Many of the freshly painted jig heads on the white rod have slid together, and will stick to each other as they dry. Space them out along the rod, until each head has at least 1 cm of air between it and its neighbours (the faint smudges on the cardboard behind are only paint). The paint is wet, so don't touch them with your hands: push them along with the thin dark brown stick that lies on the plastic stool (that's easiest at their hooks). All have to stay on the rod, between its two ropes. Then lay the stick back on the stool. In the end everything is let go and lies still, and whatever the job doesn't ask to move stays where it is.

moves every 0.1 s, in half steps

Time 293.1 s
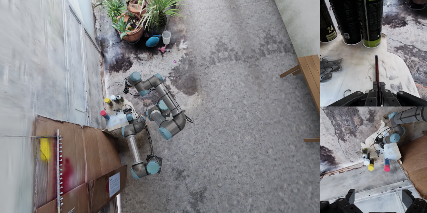C577 R418844377454589504485497401088 L381999371472581552588500548007

L498520498
L498506500
hold
L498492500
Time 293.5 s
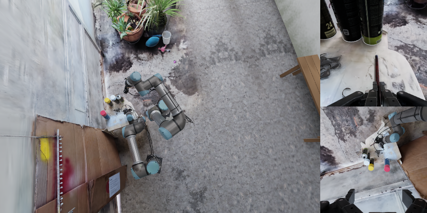C577 R418844377454589504485497401088 L381999370472581552588500548007

L498492500
L500492500
L500490502
L500492504
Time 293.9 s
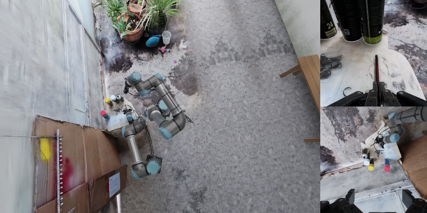C577 R418844377454589504485497401088 L381999370472581552588500548007

L500494504
L500498502
hold
hold
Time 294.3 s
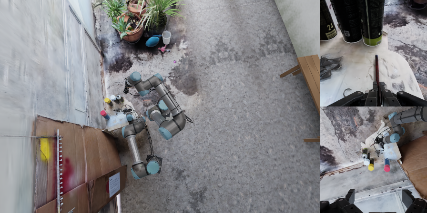C577 R418844377454589504485497401088 L381999370472581552588500548007

L500504500
L500506500
L500508500
L502512498
L502514496
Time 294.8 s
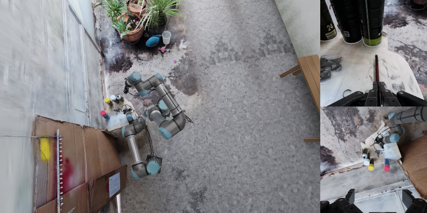C577 R418844377454589504485497401088 L381999371472581552588500548007

L502512498
L502512498
L502512498
L500510498
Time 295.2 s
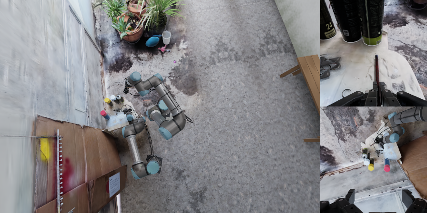C577 R418844377454589504485497401088 L381999371472581552588500548007

L500508496
L500506496
L500504496
L500504496
L500504496
L500502496
L500502498
hold
